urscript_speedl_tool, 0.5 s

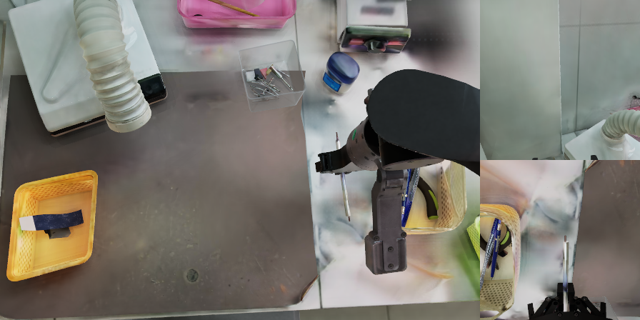R 189 741 195, 0 100 8, -99 1 -11, 6. L -366 617 291, 19 29 94, 98 0 -20, 71. Camera 856, 6 96 26, 100 -6 0

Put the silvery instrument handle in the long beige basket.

speedl(in_tool([-0.010, -0.118, -0.003, 0.01, -0.03, 0.07]), a=5) # right
rq_move(255) # right
speedl(in_tool([0.000, 0.000, 0.000, 0.00, 0.00, 0.00]), a=5) # left
rq_move(0) # left
